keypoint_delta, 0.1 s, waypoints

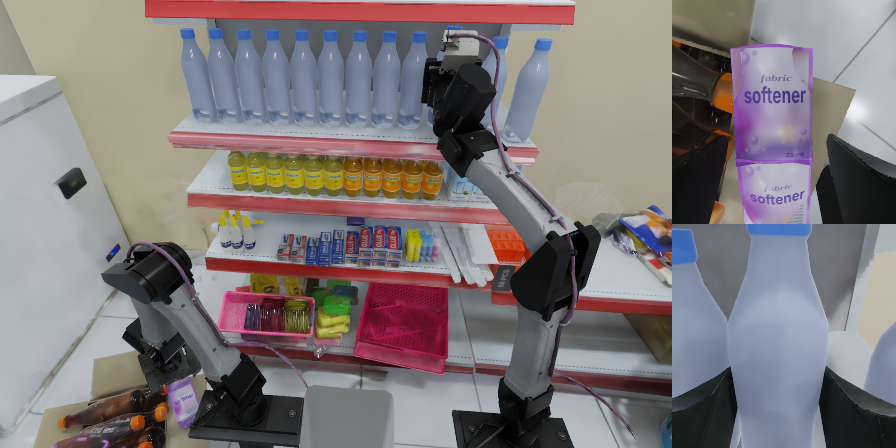R 238 245 840, 16 -34 93, 98 -2 -18, 53. L -417 928 543, -26 89 38, 84 1 55, 74. Camera 1228, 0 61 80, 100 0 0

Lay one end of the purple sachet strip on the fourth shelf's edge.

R500500500539497492462500506 L499501498497500498504500503
